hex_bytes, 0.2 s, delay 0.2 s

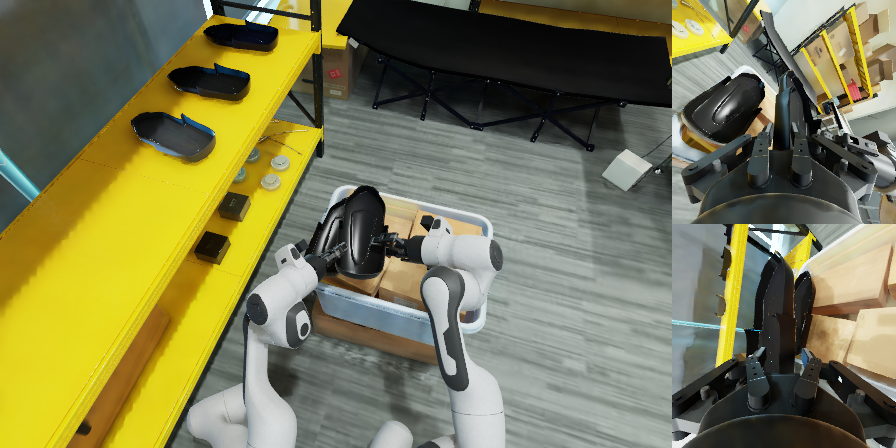R 135 971 596, -69 58 43, 62 78 -7, 55. L 7 973 586, 55 41 72, 64 -77 -4, 27. Camera 1715, 0 82 57, 100 0 0

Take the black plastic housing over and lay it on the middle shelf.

80180876680080080059B8087F97F87FD813811FEA
